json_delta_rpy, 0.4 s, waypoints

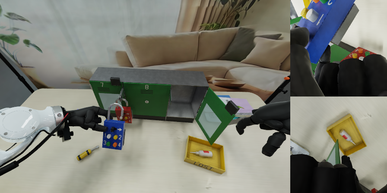R 336 -350 252, -47 26 -84, -87 -1 49, 74, tips -34 -106 203, -29 -197 198, -20 -127 109, -5 -129 101, 11 -124 92. L 412 127 217, -28 -93 -25, 78 -6 -62, 21, tips -21 121 189, -25 152 183, -34 122 110, -15 126 105, -3 128 97. Camera 161 -12 613, 71 1 -70, 0 -100 -1

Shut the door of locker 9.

{"right": {"position": {"x": 31.1, "y": -19.7, "z": 36.7}, "rotation": {"roll": 13.6, "pitch": -1.1, "yaw": -7.7}, "grip": 0.94, "thumb": {"thumb_x": -10.0, "thumb_y": 9.3, "thumb_z": 0.6}, "index": {"index_x": -9.8, "index_y": -8.5, "index_z": -0.8}}, "left": {"position": {"x": -0.1, "y": -0.1, "z": -0.1}, "rotation": {"roll": 0.0, "pitch": 0.1, "yaw": 0.0}, "grip": 0.00, "thumb": {"thumb_x": -0.3, "thumb_y": 0.2, "thumb_z": 0.0}, "index": {"index_x": -0.2, "index_y": 0.3, "index_z": 0.2}, "ring": {"ring_x": 0.0, "ring_y": 0.0, "ring_z": -0.1}}}
